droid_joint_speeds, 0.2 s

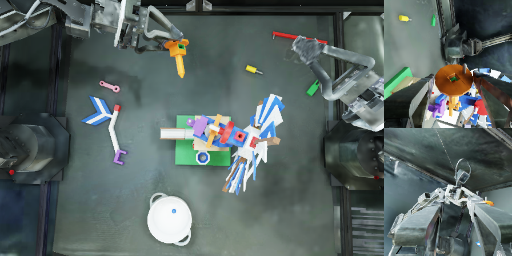R joints 6 -34 33 -86 53 145, 129 -131 419, 71 70 -4, 35 -40 -85, 27. L joints 47 -2 24 102 -46 -168, 214 44 249, -5 -92 -40, -10 -39 91, 47. Camera 2 -4 694, 9 2 -100, 1 -100 -2

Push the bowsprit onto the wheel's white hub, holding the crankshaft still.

[-0.16, 0.10, -0.08, 0.07, -0.13, 0.17, 0.55, -0.03, 0.03, -0.10, -0.15, 0.04, -0.02, 0.95]
